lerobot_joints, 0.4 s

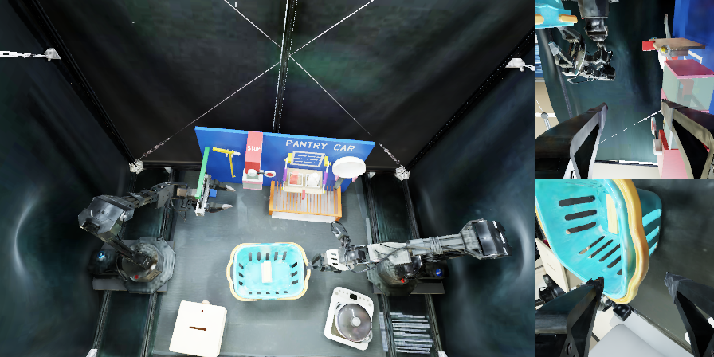R joints 3 -30 55 1 20 90, -26 -145 158, -4 69 -73, 3 -73 -69, 59. L joints 67 1 52 -101 73 -37, 204 155 206, -9 -99 -9, 100 -9 0, 53. Camera -231 66 1244, 45 -4 -89, 1 -100 5
{"right_j1.pos": 2.8, "right_j2.pos": -29.6, "right_j3.pos": 55.1, "right_j4.pos": 1.5, "right_j5.pos": 20.2, "right_j6.pos": 89.9, "right_grip.pos": 97, "left_j1.pos": 67.1, "left_j2.pos": 0.9, "left_j3.pos": 51.8, "left_j4.pos": -100.9, "left_j5.pos": 73.2, "left_j6.pos": -37.3, "left_grip.pos": 86}

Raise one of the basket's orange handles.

{"right_j1.pos": 2.7, "right_j2.pos": -27.0, "right_j3.pos": 54.6, "right_j4.pos": 2.0, "right_j5.pos": 18.3, "right_j6.pos": 89.3, "right_grip.pos": 98, "left_j1.pos": 66.2, "left_j2.pos": -0.9, "left_j3.pos": 53.1, "left_j4.pos": -99.8, "left_j5.pos": 72.2, "left_j6.pos": -35.5, "left_grip.pos": 87}
